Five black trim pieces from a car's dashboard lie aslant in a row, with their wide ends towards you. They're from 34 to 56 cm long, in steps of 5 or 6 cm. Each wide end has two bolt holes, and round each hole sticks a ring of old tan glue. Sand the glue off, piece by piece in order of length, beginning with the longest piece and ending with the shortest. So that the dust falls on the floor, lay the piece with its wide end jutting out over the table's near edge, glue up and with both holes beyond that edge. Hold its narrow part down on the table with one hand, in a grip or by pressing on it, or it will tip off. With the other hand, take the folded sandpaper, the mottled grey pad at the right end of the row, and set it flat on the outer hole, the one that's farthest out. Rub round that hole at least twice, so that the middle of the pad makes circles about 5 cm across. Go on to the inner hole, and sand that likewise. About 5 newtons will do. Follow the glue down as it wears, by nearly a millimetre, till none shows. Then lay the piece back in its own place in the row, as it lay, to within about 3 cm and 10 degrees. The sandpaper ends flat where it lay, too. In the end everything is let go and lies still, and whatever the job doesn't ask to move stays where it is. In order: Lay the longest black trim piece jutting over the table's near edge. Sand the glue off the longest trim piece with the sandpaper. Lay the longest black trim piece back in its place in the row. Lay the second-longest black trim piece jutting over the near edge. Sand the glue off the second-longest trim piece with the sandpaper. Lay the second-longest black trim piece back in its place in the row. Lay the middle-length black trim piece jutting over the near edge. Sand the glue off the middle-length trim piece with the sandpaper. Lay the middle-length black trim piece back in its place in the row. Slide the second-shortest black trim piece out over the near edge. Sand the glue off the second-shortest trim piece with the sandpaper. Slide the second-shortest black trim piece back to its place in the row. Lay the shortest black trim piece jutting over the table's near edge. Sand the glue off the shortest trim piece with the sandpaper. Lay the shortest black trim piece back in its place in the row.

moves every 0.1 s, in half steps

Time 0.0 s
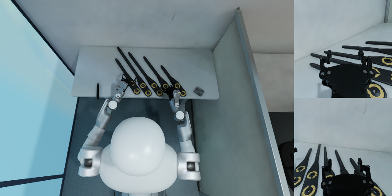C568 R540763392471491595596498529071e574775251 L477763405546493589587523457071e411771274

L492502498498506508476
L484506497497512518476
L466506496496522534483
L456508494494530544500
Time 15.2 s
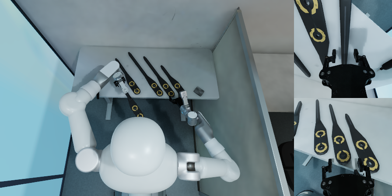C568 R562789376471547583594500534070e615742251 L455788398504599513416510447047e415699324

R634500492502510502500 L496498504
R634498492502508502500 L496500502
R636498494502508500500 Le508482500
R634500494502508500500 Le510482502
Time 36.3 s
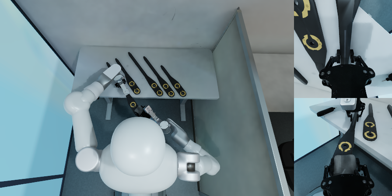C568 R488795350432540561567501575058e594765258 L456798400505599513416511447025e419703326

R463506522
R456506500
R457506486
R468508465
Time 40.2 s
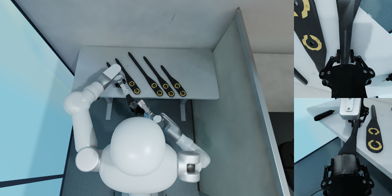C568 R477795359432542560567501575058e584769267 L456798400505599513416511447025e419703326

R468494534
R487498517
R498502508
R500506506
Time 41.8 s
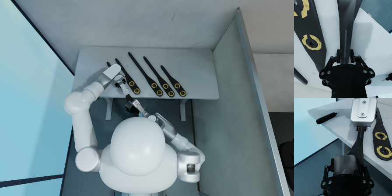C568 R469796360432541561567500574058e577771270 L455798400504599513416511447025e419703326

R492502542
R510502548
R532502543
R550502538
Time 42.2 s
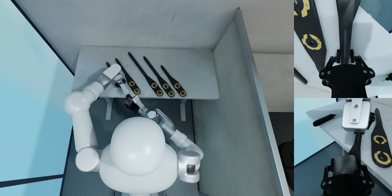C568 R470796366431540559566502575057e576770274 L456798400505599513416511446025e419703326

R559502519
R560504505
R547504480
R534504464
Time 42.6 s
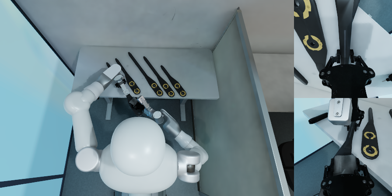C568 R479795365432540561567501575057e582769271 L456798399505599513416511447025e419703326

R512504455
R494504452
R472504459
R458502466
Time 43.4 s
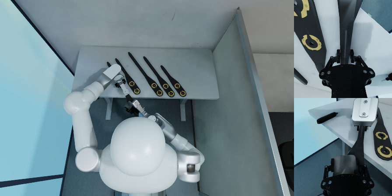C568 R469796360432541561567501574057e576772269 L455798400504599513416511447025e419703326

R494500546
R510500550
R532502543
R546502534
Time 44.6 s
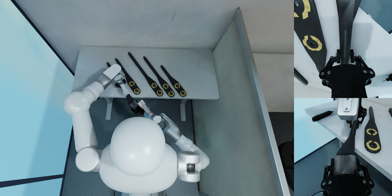C568 R478795359433540562568499573057e582770266 L456798399505599513416511447025e419703326

R447502482
R444502497
R459500522
R472500537
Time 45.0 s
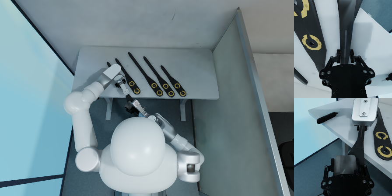C568 R469796359432541561567501574057e576772268 L455798400504599513416511447025e419703326

R494500546
R510500548
R532502543
R546502534
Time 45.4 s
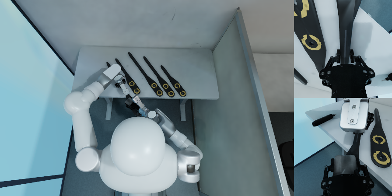C568 R470796366431540560566502575057e575771273 L455798400504599513416511447025e419703326

R555498515
R558494501
R538494498
R514496499
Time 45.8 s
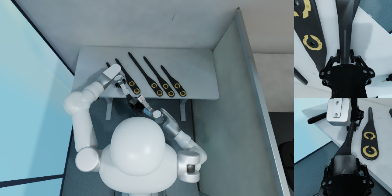C568 R478795367432541561567501574057e580770272 L456798400505599513416511447025e419703326

R504496502
R504496502
R504496504
R504496504
R502496502
R502496502
R500496502
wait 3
R500494502
R500490502
R500472500
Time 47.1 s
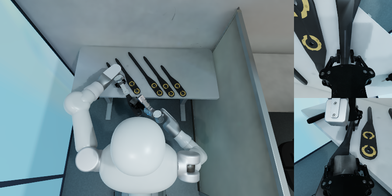C568 R479795367432542561567501574057e581769271 L456799399504599513416511447025e419703326

R498454500
R522454507502502502490
R547466512502506502490
R591484520502512500490 L502498500500500500523
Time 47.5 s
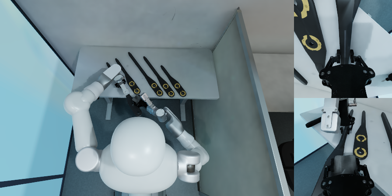C568 R486788369434541563569500572057e585768270 L456799399504599513416511447026e419703326

R617492522500514500490 L502498500500500500523
R633498526500516500490 L502496500500500500518
R635496526500518502490 L500498498500500500505
R637498526500518500490 L500478498
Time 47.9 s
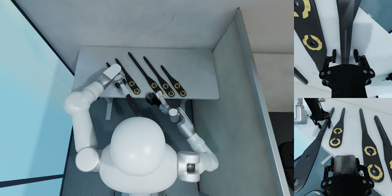C568 R514788375443541571578500563057e597762263 L456798399504599513416510447046e418702325

R637498526500518500490 L500458500
R635498526500518500490 L486442505
R637500526500518500490 L476440501500500500500
R637500526500516500490 L438448495498500504500
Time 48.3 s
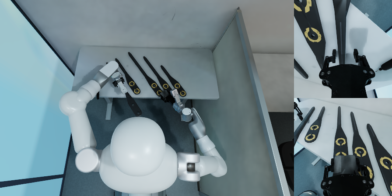C568 R542787380452542578585500552057e605755256 L451789398503599511415509447046e415697324

R639502527498518500490e523478477 L410456492496500506500
R639500527500518500490e517482481 L385460489494498510500
R637500528500518502490 L383460489496498510500
R639500527500518500490 L412468492498498506500
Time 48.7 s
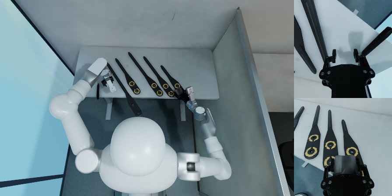C568 R570788386463542583591500541057e610751253 L431782395497600508415502447046e406693320

R639500527500518500490 L438478495498498504500
R639498527500518500490 L472488499
R640496529500518500490 L490492502
R623498526500516500490 L500496504
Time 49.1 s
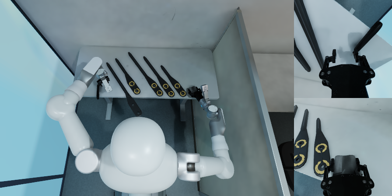C568 R595788390472543586595500531057e612747255 L425780395496600507415500447046e404692318

R607504523502514502490 L500496502
R563524515502508502490 L500496502e504488500
R526544509 L500496502e504488500
R496546504 L502496504
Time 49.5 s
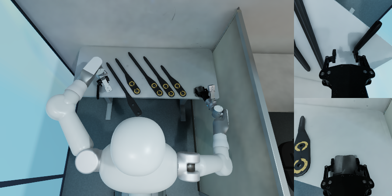C568 R611794393479543588597500524057e611748258 L425779395495600507416500446046e404691318

R494534502
R492516502500500502514
R494506500500500502514
R494504500500498500512
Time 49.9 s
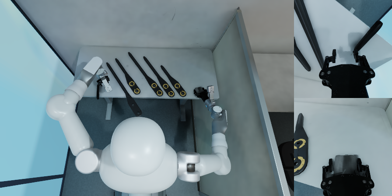C568 R611797393479543588597500524069e610750259 L425780395495600507416500447046e405691318

R494502500
R494500502
R494500502
R494500500
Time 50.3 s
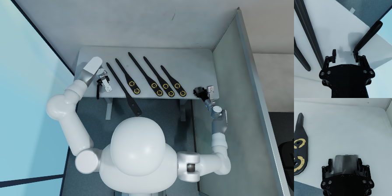C568 R610797393478543588597500524070e610750259 L425780395496600507416500446046e405691318

R496500500
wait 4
R500480500
R500460500
R490448498502500500472
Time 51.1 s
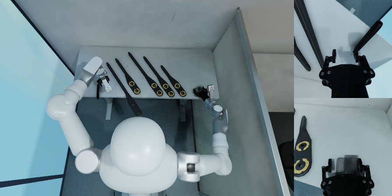C568 R609792393477542588597501525066e611749259 L425779395496600507416500446046e405691318

R478452497500500498472
R436474493498496498481
R405490490
R375504486498492500500
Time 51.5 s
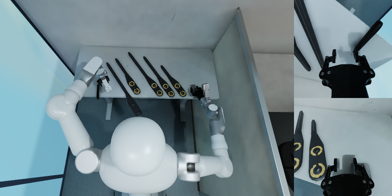C568 R595788392476543587596500527043e611749256 L425779395496600507416500446046e405691318

R365506482498490500500
R363502484498490498500
R363502484498490498500
R361498487498490500500
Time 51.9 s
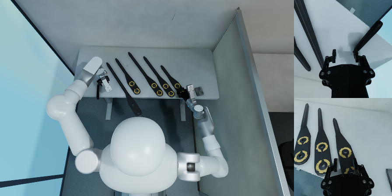C568 R567789389470545584594500534043e606755256 L425779395496600507416500446046e405691318

R363498486498492500500
R363498486500492500500
R363498486500490500500
R363498486498490500500
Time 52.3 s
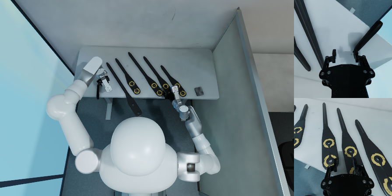C568 R540790386465547581592500539043e597762261 L425779395496600507416500446046e405691318

R363496486498492500500e433542529
R363496486500492500500e427542529
R363496486498492500500
R365498488498492498500
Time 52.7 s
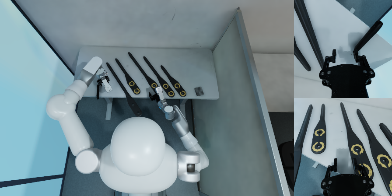C568 R512790383461548578590500545043e583769267 L425779395496600507416500446046e405691318

R365498488500492498500
R365502486498490500500
R365502486498490500500
R375500490498492498500
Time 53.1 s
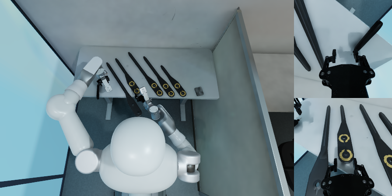C568 R488790381456549576587500550043e569773273 L425779395496600507416500446046e405691318

R379500488498494498500
R412500492500496498500
R438502493498496498500
R476502501
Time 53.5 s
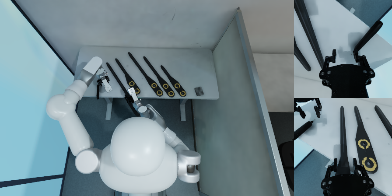C568 R468790378453550573584501554043e556773278 L425779395496600507416500446046e405691318

R494500502
R506502504
R506502504
R504502502
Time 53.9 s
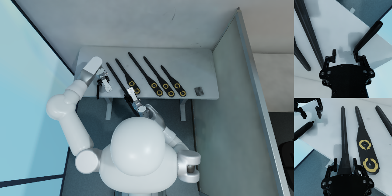C568 R467790378454551573584500554043e555773279 L425779395496600507416500446046e405691318

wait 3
R493508516
R483516531
R470520539
R466526540502496502500
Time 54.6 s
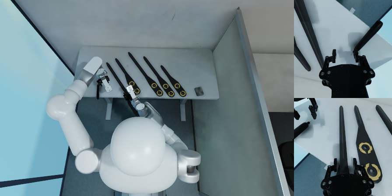C568 R465794385454550573585500553043e553771283 L425779395496600507416500446046e405691318

R475526529e496480536
R485528519e501484530
R494516510500500498468
R496508500498500500468
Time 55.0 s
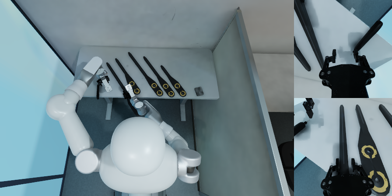C568 R462798389454550573584500554029e552769287 L425779395496600507416500446046e405691318

R494504496500498500479
R496502498500498500488e506496508
R496502496500500500488
R498502498500500500488
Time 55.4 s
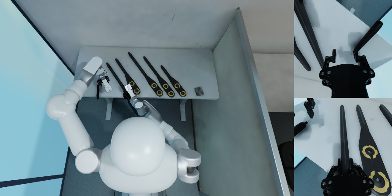C568 R462798389453550573584500554024e552768288 L425779395496600507416500446046e405691318

hold
hold
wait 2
R500482498
R500462498
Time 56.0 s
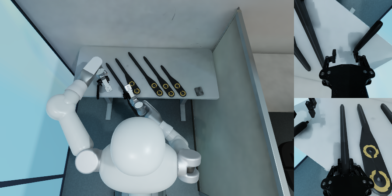C568 R462797388453551572584500554024e553768288 L425779395496600507416500446046e405691318

R507446514
R511436529
R527454563e516468547
R540472588e519456559
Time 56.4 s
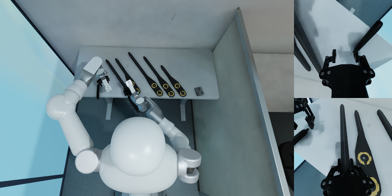C568 R465790395452551572584501555024e554764294 L425779395496600507416500446046e405691318

R560484615
R558486623502504500490
R562484629
R556482623
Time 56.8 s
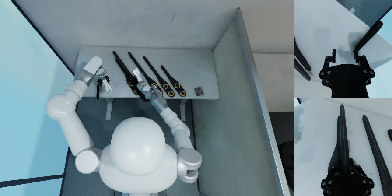C568 R476791418453551572584501554024e554754305 L425779395496600507416500446046e405691318

R545490596
R531498571
R512516535
R503522516
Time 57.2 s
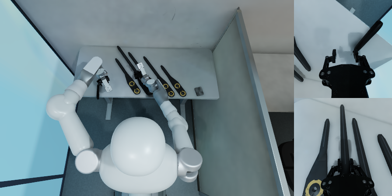C568 R483794429454551573585501553024e549746312 L425779395496600507416500446046e405691318

R496514504
R492498502
R492488502
R492486504
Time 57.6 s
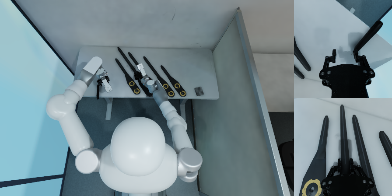C568 R483796429455551573585501553024e548746312 L425779395496600507416500446046e405691318

R494486504
R494486504
R494490502
R496494502
